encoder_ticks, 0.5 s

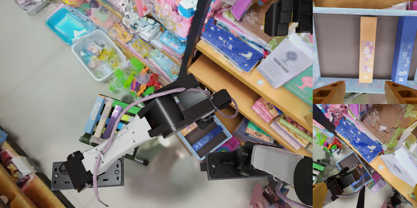R joints -13 77 97 -84 -5 -11, 273 -279 308, 45 -2 -89, -2 -100 1, 94. L joints -64 154 85 -12 -1 -9, 199 -163 -202, 9 -13 -99, -81 -58 0, 43. Camera -2 27 704, 28 -2 -96, -6 -100 0
1900,2924,3155,1094,1996,1927,94,1323,3795,3015,1907,2040,1941,43

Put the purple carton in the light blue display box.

1900,2924,3155,1094,1996,1927,94,1384,3534,2734,1933,2025,1894,42
